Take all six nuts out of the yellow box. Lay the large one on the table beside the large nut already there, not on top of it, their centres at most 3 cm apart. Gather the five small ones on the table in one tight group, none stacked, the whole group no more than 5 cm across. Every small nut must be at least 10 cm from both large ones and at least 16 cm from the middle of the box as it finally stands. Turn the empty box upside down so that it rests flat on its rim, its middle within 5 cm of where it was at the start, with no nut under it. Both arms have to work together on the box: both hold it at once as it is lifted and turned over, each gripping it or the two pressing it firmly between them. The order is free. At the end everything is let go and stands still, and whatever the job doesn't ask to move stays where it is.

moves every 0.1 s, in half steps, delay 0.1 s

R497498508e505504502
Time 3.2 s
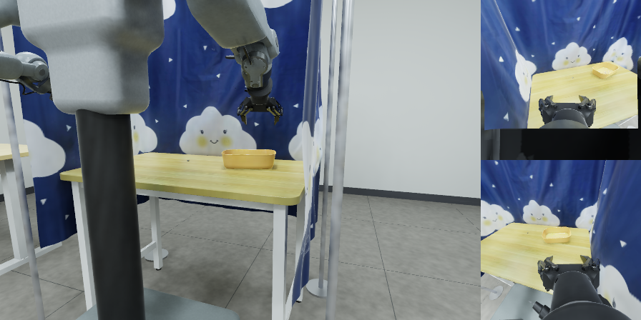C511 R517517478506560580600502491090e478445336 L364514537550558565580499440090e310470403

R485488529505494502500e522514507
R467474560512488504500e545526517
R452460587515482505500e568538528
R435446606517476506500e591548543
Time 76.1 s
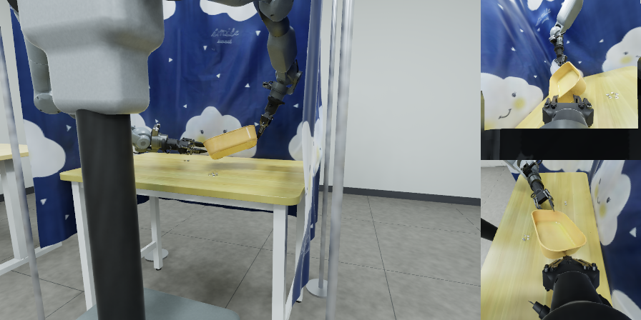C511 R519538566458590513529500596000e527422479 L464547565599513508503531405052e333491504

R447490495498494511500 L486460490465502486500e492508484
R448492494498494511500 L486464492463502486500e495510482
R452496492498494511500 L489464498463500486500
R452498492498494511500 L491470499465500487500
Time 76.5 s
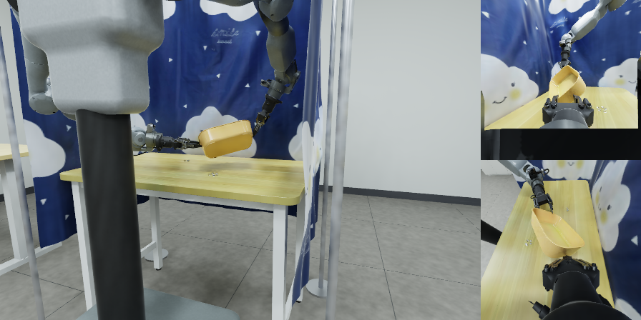C511 R514536566454588512528502596000e527422479 L459542562600507503503503400052e330492502

R454500492497494510500 L492472501465498487500
R454500492497494510500 L494474500463498488500
R456502491498494507500 L496476500463498488500
R456502491498494507500 L496478501463496488500
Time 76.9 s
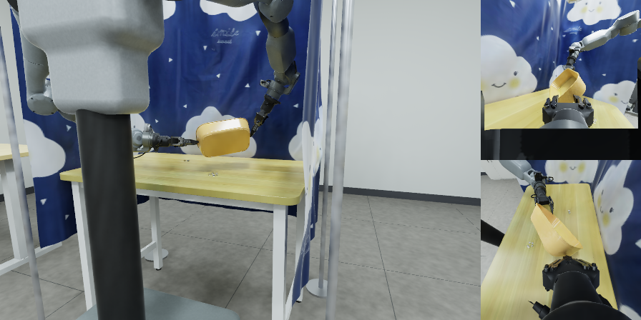C511 R511536565451586511527503596000e527423479 L456539561600501502503476403053e329492500

R458502490498494507500 L500480500463496486500
R462502489498494507500 L502482499463496486500e509518479
R462504489498494507500 L504484499462496489500
R463506488498494507500 L504484500462494489500
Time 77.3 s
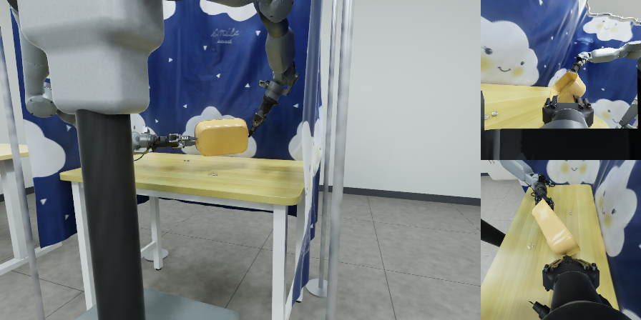C511 R509536565450586510525503597000e527423479 L454537561600495506503449414053e330494497

R465506487498494507500 L506482500464494490500
R466506489498494505500 L509484496464494490500
R468506489498494505500 L511486496464492490500
R470506488498494505500 L513488495464492490500
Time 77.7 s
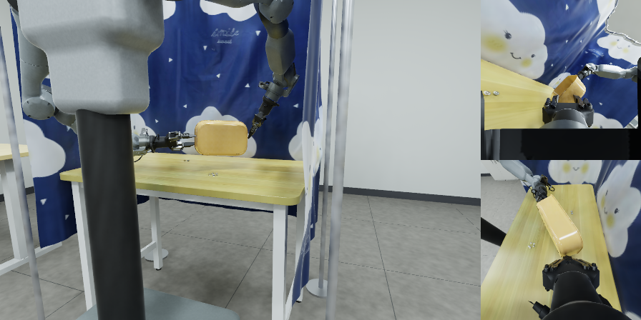C511 R509538563450586509524504597000e527424479 L453536562599492513504427432053e329496494

R470506490498494505500 L515490494462492491500
R473506491498496505500 L517488494463492493500
R474506493499496503500 L519490493463492493500
R476504492 L521490492463492493500e510520460
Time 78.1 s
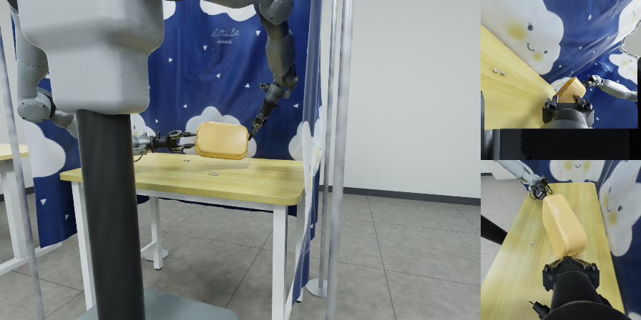C511 R510539562450586508523504597000e527425479 L454536563597493523505411455053e329498488

R477504491499494503500 L521492492464492495500e512520459
R478504493500496504500 L521492494464492495500
R479506495499496503500 L524492495464492496500
R483508496e493498509 L528494496465492498500
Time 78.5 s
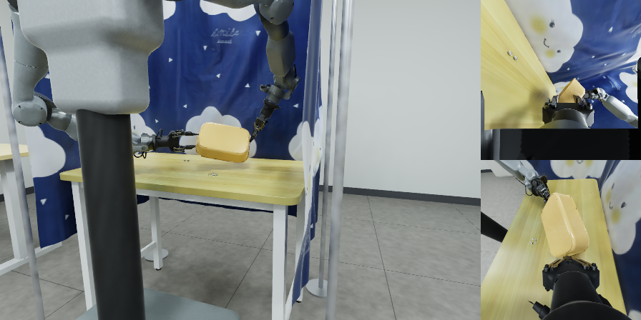C511 R511541560452587507522505597000e527425479 L456537564595499533506402482053e330501482

R487506499501496502500 L530496495463492499500
R489506498500496500500 L531498497464492501500
R491508499501496497500 L533498498466492500500e512506493
R494508500 L536500499465492503500e515506499
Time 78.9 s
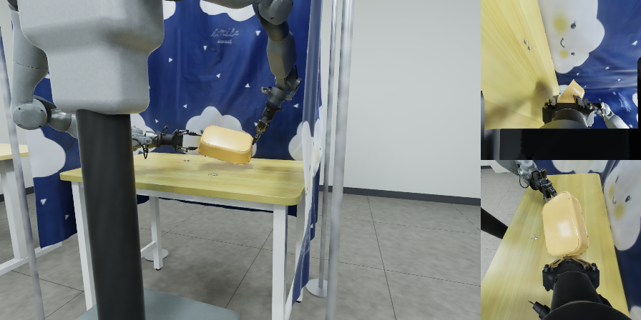C511 R514544558454589506522505597000e527425479 L459539567591511540508401510053e332504477

R497512497499496498500 L541508501466492506500
R502514499499498496500 L544508505465492505500
R504516499500498494500 L548512508467494508500
R504518500500498494500 L548514514468496512500
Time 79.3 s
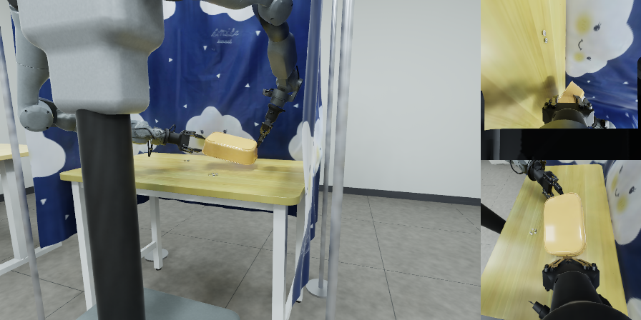C511 R520547557459591505521505598000e526426479 L465545569586529542513408537053e338505478

R501518497498498494500 L545512513470500518500
R519522495498498490500 L527522522472502523500
R523522493498500490500 L522520524475504524500
R519522495498500490500 L521522522476506526500
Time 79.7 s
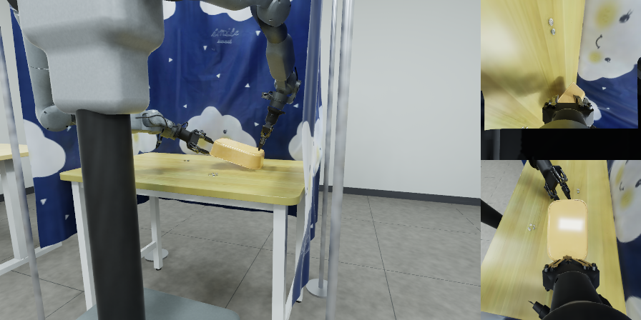C511 R521551557463593504520504598000e525426481 L472550571580550532527421556053e348505486

R519522493498500490500 L520524518476508528500
R517528489496500489500 L523524515476508528500
R500500500500500500500 L500500500500500500500
R500500500500500500500 L500500500500500500500
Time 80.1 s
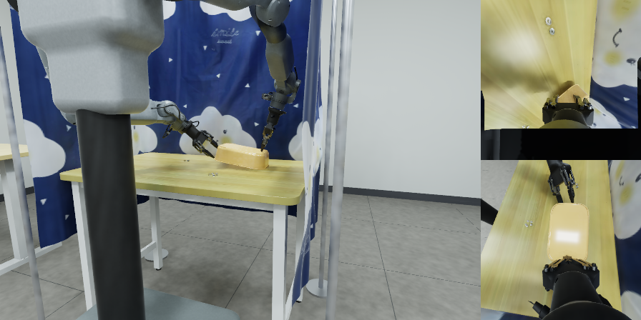C511 R523551558466594505520502598000e525426481 L476553575572567521541436564053e358502498

R503498501 L489528487492502512500
R499494503 L512490508
R496496501
L497504499
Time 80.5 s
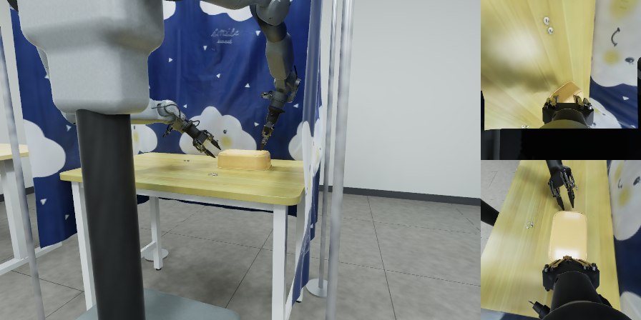C511 R523550558466594505520502598000e525425481 L476555574570569519543438565053e358501498

L497504499
hold
hold
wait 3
R527496492499502492500 L502508506499498496487
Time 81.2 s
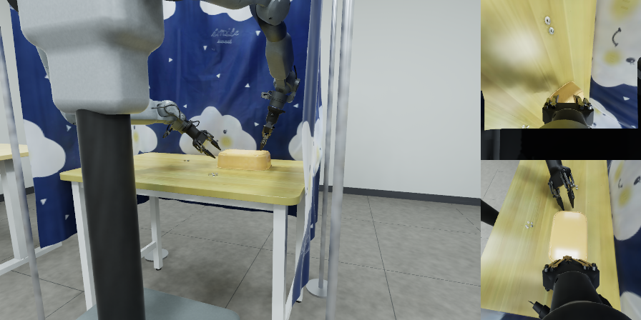C511 R523550558466594505521502598000e525425481 L475555574570569519543438565053e358502498

R554494484497502486500 L504516511498494494487
R558514484496502484500 L506520511499494496492
R553538486498504484500 L512518508499494496500e502496506
R526550490499502492500 L513514506499494496500e499496509
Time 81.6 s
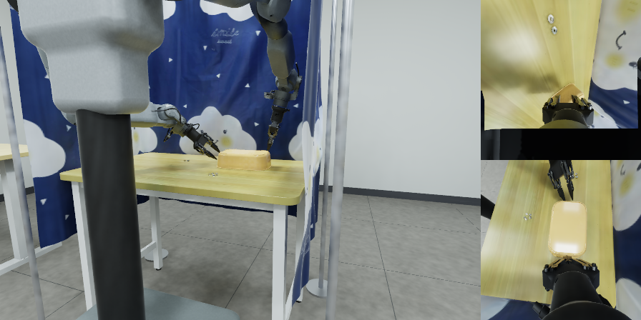C511 R532552556476597504522501598000e525424481 L477558575571567521539437567041e359502497

R506550493 L511510502500496496500
R493542503 L513502499
R481532507 L513502495499498498500
R472516511 L518500495
